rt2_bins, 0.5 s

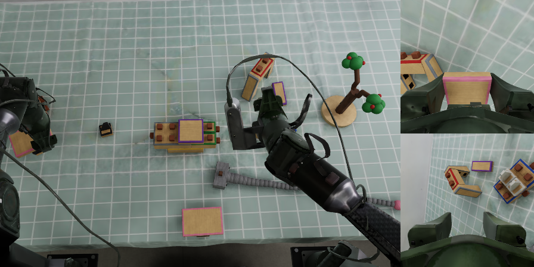R 320 -163 200, 71 -3 -70, -69 -20 -69, 46. L 333 372 76, 2 17 -99, -90 -42 -9, 63. Camera 3 -12 856, 38 -1 -93, -3 -100 0

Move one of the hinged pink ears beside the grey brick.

0 128 128 128 128 128 128 138 163 87 144 132 123 58 199
